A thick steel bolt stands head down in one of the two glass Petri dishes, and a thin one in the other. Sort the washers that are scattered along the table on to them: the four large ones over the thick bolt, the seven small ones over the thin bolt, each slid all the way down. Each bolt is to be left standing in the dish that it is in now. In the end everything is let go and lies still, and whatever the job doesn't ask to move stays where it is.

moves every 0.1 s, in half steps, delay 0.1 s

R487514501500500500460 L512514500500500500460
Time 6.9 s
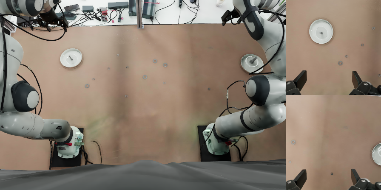C571 R631710435499600505599500516088e634658314 L378708421495600501600505503087e372657303

R473526502500500500460 L522526502500500500460
R453546503500502500461 L540546504500500500460
R437560505500504500477 L554560504501498498461
R441556503500504500492 L553556503501498498476
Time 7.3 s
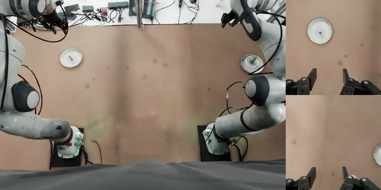C571 R628714436499600504599501517052e633658314 L381712422495600500600505502050e372657303

R440560502 L556560502501498498484
R440560502 L557562503
R436564504501504498500 L562566504
R451546502 L548548502
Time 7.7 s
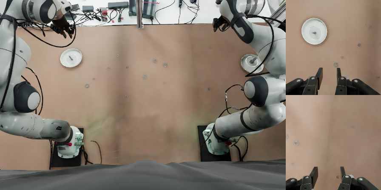C571 R617725436498600503599501516048e632658314 L389723422495600500600505501030e373657304

R451548502 L550550503
R450550504501506498500 L552552504
R442560506501506498500 L559562504
R455546504 L548548502
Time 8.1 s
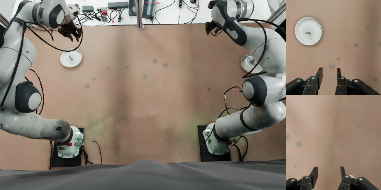C571 R610731436498600503599502515048e631659315 L395730422495600500600505501030e374658305

R452550505 L550552503
R451552507 L552554504501496498500
R441560507502504497500 L558562506
R455546507 L544548505
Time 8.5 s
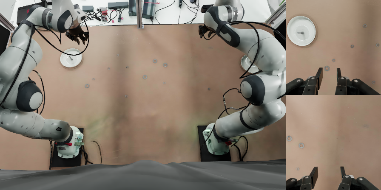C571 R602739436498600502599502514048e629660317 L403738423496600500600504501030e375658307

R454550506502504497500 L549552505
R452552508502504497500 L551554506
R445560508502506497500 L558562506
R458546506502504497500 L544548505503496499500
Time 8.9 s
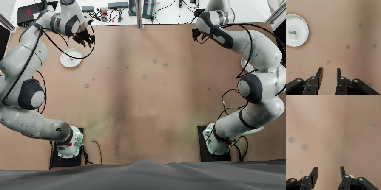C571 R594748437497600502599503513048e627661320 L410746423497600500600503502030e377659310

R454550506503504495500 L546552506
R451552509503504495500 L545554507
R442560508503504495500 L554560508
R455546507 L541548507
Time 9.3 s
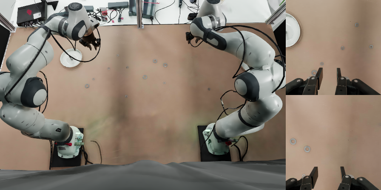C571 R585757437498600502599502511048e625663324 L419756423498600499600502502030e378661314

R454550509 L544552509
R451552509502504497500 L544554509
R443558511 L550562511503498502500
R456544510 L538548510
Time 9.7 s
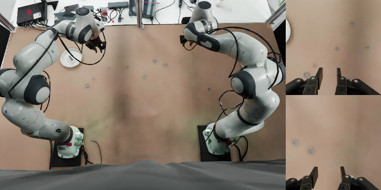C571 R578764437498600501599502511048e622665328 L425763423499600499600501503030e380663317

R452548512 L540552511
R448550514502504497500 L542554512
R440556516 L551560513504498505500
R450542518 L542546512504498505500
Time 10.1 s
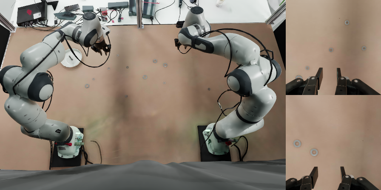C571 R571772436498600501600502510048e620667331 L432771423500600499600500503030e382665322

R445546519 L545550515
R444550521502504497500 L548552518
R435558520 L555560521
R449544520 L545546519
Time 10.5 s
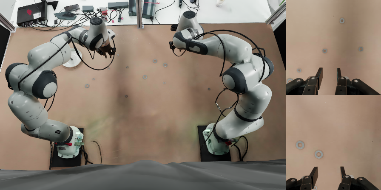C571 R563780437498600501600502509048e616671336 L438780423499600499600501503030e385668326

R446548522 L549550520
R443550523502504497500 L551552521
R434556522 L557558522503498502500
R447542521 L544546521
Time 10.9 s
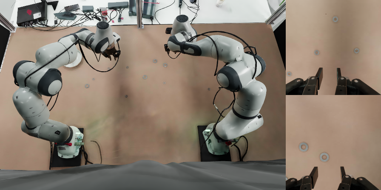C571 R554790437499600500600501507048e612677341 L446789423499600498600501503030e388673331

R444548521 L548550521
R441552522 L550554522
R434558525503504499500 L559560523
R448544522 L546548520
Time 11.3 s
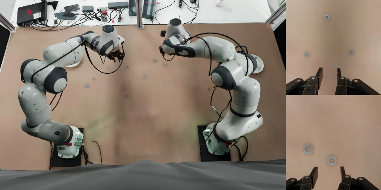C571 R546798437499600499600501507048e607682345 L453797424500600498600500503030e392678336

R446550522 L548552521
R443554523504504498500 L549556524506498502500
R438558522504504498500 L550560525506498502500
R448546522 L540550523
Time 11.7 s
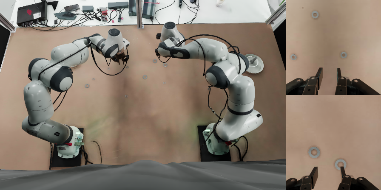C571 R539806437499600499600501506048e603689349 L460806424501600498600499503030e395683340

R453546522 L534548522
R462542523 L527542524505498503500
R468538525504504498500 L524538525505498503500
R472532522504504498500 L520532525507498504500
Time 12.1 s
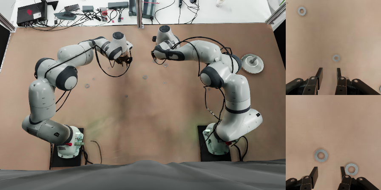C571 R533812438499600498600502505048e599694351 L465812424502600497600499503030e398688343

R476528523505504496500 L518528523507498504500
R483516520505502496500 L512518522507498504500
R488514519505502496500 L509514520507500504500
R491512518505502496500 L504514519507500504500
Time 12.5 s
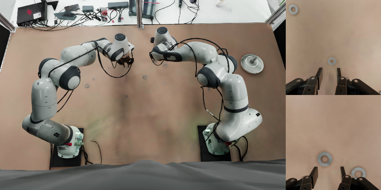C571 R530817438498600498600502505048e597699353 L467816424502600497600498503030e400691345

R494514517505502496500 L503516518507498504500
R494516517505502496500 L503518518507498504500
R494518517505502496500 L504518519507498504500
R494514517505502496500 L504516519507498504500
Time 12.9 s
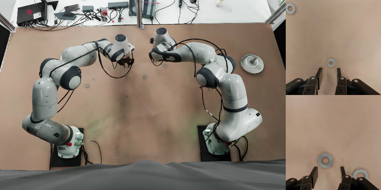C571 R530819438499600498600501504048e597701353 L468819424502600497600498503030e400693346

R494508517505502496500 L504510519507498504500
R495504516507502497500 L503506518507500504500
R496500517507502497500 L501502517507500504500
R498498515507502497500 L501500517507500504500
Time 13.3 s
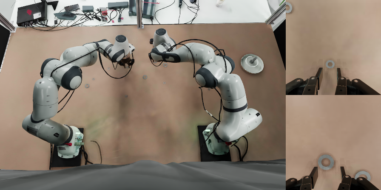C571 R529821439499600498600501504048e596702354 L468820425502600497600498503030e401694346

R499498513 L501498517507500504500
R497498512 L501498517507498504500
R497500508 L500500514505498503500
R498500506 L501502510
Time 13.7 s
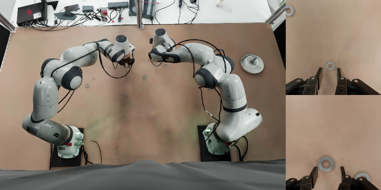C571 R529820440500600500600500503048e595702354 L468820426501600499600499503030e401694346

L501502506
hold
hold
hold
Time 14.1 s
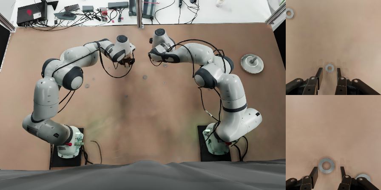C571 R529820441500600501600500503048e595703354 L468820427500600500600500504030e402695346

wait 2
R492508502 L499506502
R486514503 L498512503
R485516505 L498512503
R487518501 L501514503
R492518502 L501516503
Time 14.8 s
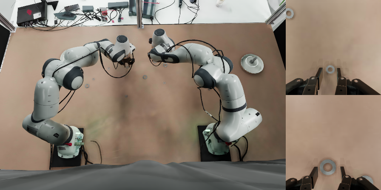C571 R528822441500600501600500503048e595704354 L468821427500600500600500504030e402695347

R497514501 L502514501
R497512501 L502512501
R497508501 L502508501
R497506501 L501506503
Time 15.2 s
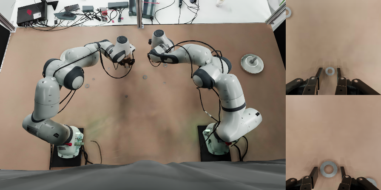C571 R527824441500600500600500503048e594706355 L468824427500600500600500504030e402697347

R497506501 L501506503
R497506501 L501508503
R497506501 L500508500
R497506501 L500508500
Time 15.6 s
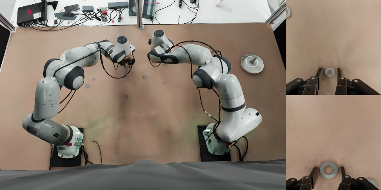C571 R527825441500600500600500503048e594707355 L468824427500600500600500504030e402697348

R497506501 L500508500
R499506502 L502508501
R499506502 L502506501
R499506502 L502504501
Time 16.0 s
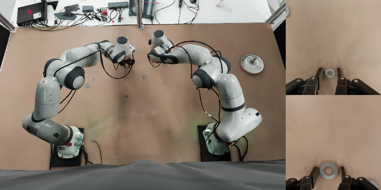C571 R527826441500600500600500503048e594707355 L468825427500600500600500504030e403698348

R499504502
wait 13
L500504500
L500504500
L500506500
L500506500
L500506500
L500506500
L500506500
L500506500
L500506500
L500506500
L500506500
L500506500
L500506500
L500506500
L498506499
L498506499
R499500497 L498502499500500500495
R499498497 L498500499500500500495
R501498498498500499460 L498500499500500500490
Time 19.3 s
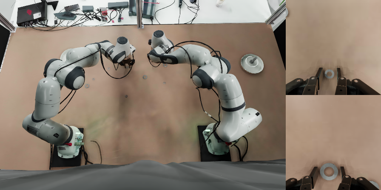C571 R527826441500600501600500503048e593708355 L468825428500600500600500504028e403698348

R501496498498500499460 L500500496500500500494
R501496498498500499460 L500500496500500500474
R503492495497500501464 L500494493499500502479
R505478496497500501464 L500494493499500502481
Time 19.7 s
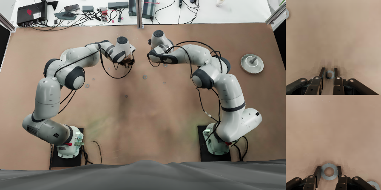C571 R527826442500600501600500503036e593708355 L468825428500600500600500504019e403698348

R505466496497500501464 L500494493499500502482
R523444493 L500488493499500502482
R542420494 L500480493499500502482
R569414492 L497470493
R595416485 L495460492
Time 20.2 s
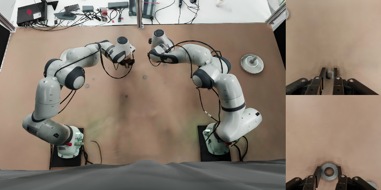C571 R529822444500600502600500502036e595705355 L468825428500600500600500504018e403698348

R609424474496496500490 L494452494
R616438470494494501490 L483442496
R614448466494494501490 L472432496
R612454465496494502490 L461424494
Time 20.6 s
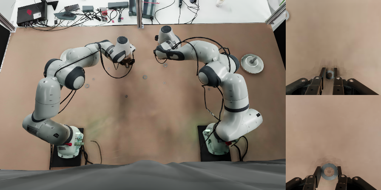C571 R541817445501600502600499501036e600698354 L468825429500600501600500504018e403698348

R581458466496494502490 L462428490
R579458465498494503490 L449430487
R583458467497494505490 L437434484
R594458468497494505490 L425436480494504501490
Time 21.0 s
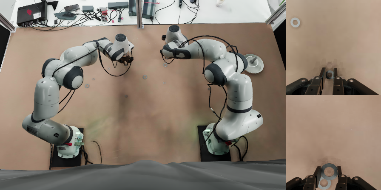C571 R554816444502600501600498501036e606692353 L465820432500600502600500506018e401696347

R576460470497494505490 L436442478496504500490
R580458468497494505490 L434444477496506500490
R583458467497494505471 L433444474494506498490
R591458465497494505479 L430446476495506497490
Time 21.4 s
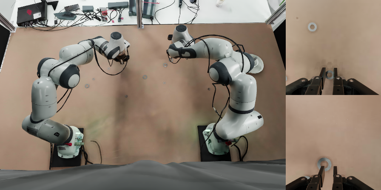C571 R566815445502600502600497501017e611688352 L457818433499600502600501506018e397692347

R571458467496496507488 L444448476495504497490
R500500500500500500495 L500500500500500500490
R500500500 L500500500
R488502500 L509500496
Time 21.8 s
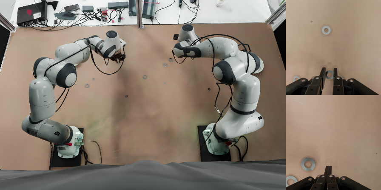C571 R574815445503600502600497502000e614686351 L451818434498600502600502506018e395691347

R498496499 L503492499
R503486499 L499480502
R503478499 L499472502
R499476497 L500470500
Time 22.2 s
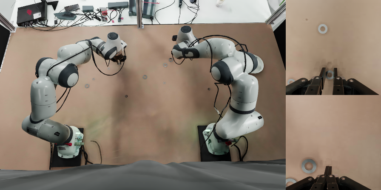C571 R574817445504600502600496502000e613687352 L451821434498600502600502505018e396693348

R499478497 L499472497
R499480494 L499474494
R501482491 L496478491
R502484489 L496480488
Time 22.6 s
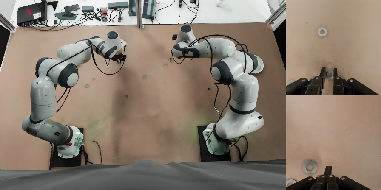C571 R573816446503600503600497502000e613687351 L452819436499600503600501506018e396692347

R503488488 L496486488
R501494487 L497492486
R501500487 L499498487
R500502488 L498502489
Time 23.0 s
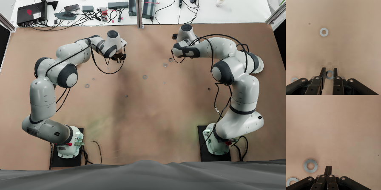C571 R574814445503600502600497501000e613686351 L451817435498600502600502505018e396691347

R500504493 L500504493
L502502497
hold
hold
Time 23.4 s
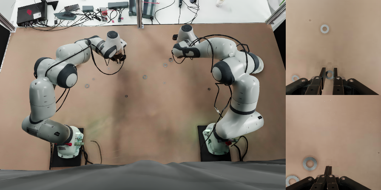C571 R574815444503600501600497501000e613685350 L451817434498600501600502506018e395690346

hold
hold
hold
hold
R496492502500500500540
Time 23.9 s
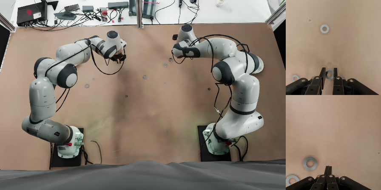C571 R574815444503600501600497502000e613685350 L451817434498600501600502506018e395690346

R493484503500500500540
R470486502499500502540
R452492500498498503534
R450498501498498503522
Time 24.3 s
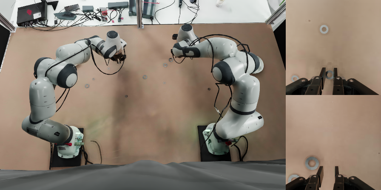C571 R572813444502600502600498502032e613685350 L451817434498600502600502505018e395690346

R451510502496498502510
R458518506
R463526510
R468530513497502501500
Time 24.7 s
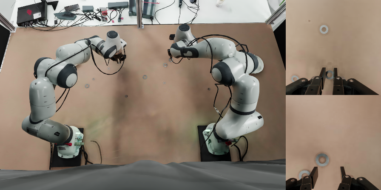C571 R566812443500600501600500504048e612685350 L451817434498600502600502505018e395690346

R471530515
R479532515
R484532518
R485534516
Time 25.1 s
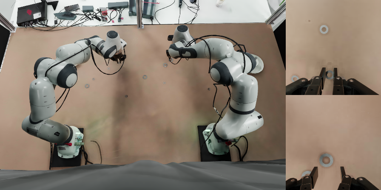C571 R563815442500600500600500505048e611687351 L451817434498600502600502505018e395690346

R486534517
R486530517
R486524517
R486520517
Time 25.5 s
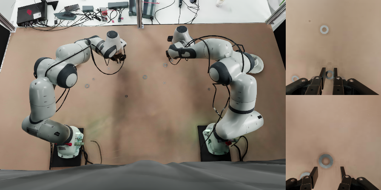C571 R563817442500600499600500505048e610688352 L451817434498600502600502505018e395690346

R486516517
R486514517
R486516517
R488514516
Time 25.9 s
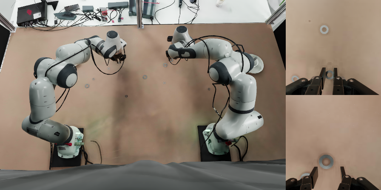C571 R563817443500600500600500505048e610689352 L451817434498600502600502505018e395690346

R491514513
R496508510
R501502506
R506496502
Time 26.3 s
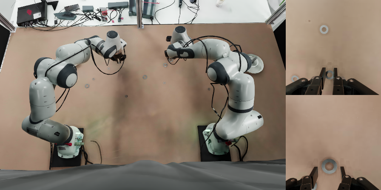C571 R561820445499600500600501503048e609691354 L451817434498600502600502505018e395690346

R506494499
R507494497
R507494497
R505496496
R505496496
R503494495
R503494495
R503494495
R506496494
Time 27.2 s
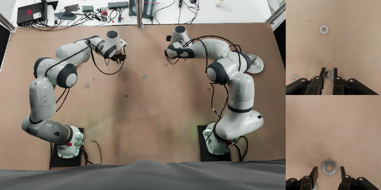C571 R561820445499600500600501503048e609692354 L451817434498600502600502505018e395690346

R506498494
R507500493
R504500493
R503500495
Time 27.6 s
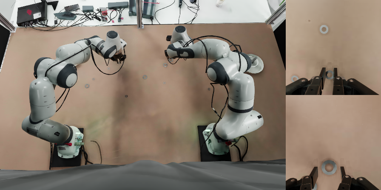C571 R561819445500600500600500503048e609691354 L451817434498600502600502505018e395690346

R502510494
R497518493
R496518495
R496520500
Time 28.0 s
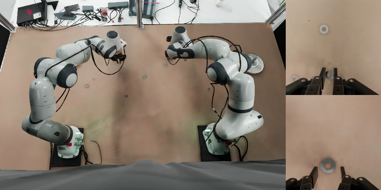C571 R562820443500600499600500503048e609691353 L451817434498600502600502505018e395690346

R495522504
R496524510
R495524511
R494524513
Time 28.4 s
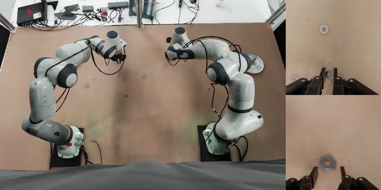C571 R562821442501600498600499503048e609691353 L451817434498600502600502505018e395690346

R493524515
R492524516
R492524516
R492526516
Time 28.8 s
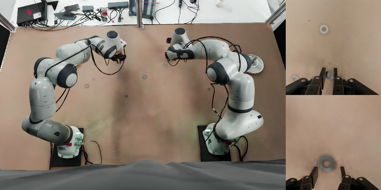C571 R562822442501600498600499503048e609691354 L451817434498600502600502505018e395690346

R492526516
R491526518
R489524517
R489524517
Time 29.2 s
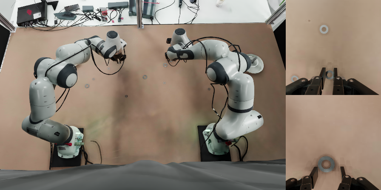C571 R562823442501600498600499503048e609692354 L451817434498600502600502505018e395690346

R491524518
R491522518
R491520518
R491520518
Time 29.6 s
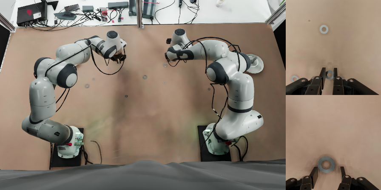C571 R562824441501600498600499503048e609692354 L451817434498600502600502505018e395690346

R491518518
R492516516
R493512515
R494506513
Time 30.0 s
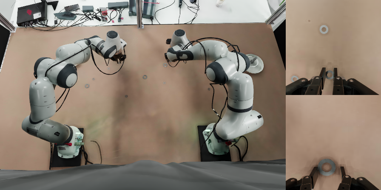C571 R562826443500600500600500503048e608693355 L451817434498600502600501505018e395690346

R500500500
R500500500
hold
hold
hold
R501502498
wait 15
R501500498 L498494499
R501498498 L498490499
R501496498500500500460 L490486501
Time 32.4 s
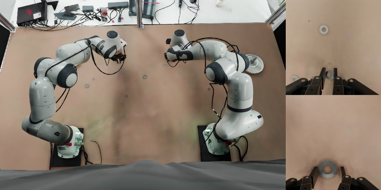C571 R562826443500600500600500503048e608694355 L451817434498600502600501505018e395691347

R501496498500500500460 L481482500
R501494498500500500460 L465482499
R502498494498500499464 L453480499
R500484496498500499464 L440476497
